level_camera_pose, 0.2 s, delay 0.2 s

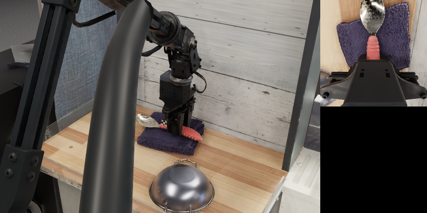R 35 380 603, -1 100 -1, 54 1 84, 22. Camera 409, 0 49 87, 100 0 0
R509595401499600499554501584022

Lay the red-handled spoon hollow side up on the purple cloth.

R509595401500600500555500584000
